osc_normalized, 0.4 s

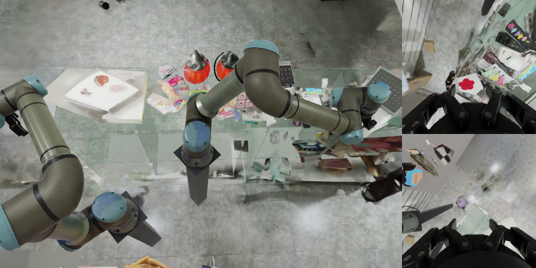R -475 -292 284, 0 0 -100, -100 8 0, 88. L 396 841 138, 5 24 -97, -98 20 0, 81. Camera 395 -108 1390, -30 27 -91, 66 75 0

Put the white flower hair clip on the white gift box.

[0.000, 0.000, 0.000, 0.000, 0.000, 0.000, -1.00, -0.003, 0.003, -0.024, 0.000, 0.001, 0.015, 0.06]
